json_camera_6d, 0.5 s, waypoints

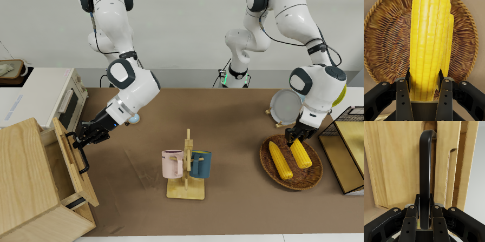R -350 81 702, -77 64 3, -33 -35 -88, 18. L 487 98 898, -3 75 66, -98 10 -17, 43. Camera 892, 2 -59 -81
{"right": {"position": [-0.350, 0.081, 0.702], "rotation": [0.553, 0.684, -0.476, -0.330, -0.345, -0.879], "gripper": 0.018}, "left": {"position": [0.487, 0.098, 0.898], "rotation": [0.197, 0.653, -0.731, -0.980, 0.105, -0.171], "gripper": 0.043}}

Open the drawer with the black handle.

{"right": {"position": [-0.295, 0.051, 0.725], "rotation": [0.537, 0.694, -0.479, -0.331, -0.349, -0.877], "gripper": 0.000}, "left": {"position": [0.424, 0.065, 0.871], "rotation": [0.222, 0.740, -0.635, -0.959, 0.048, -0.279], "gripper": 0.003}}
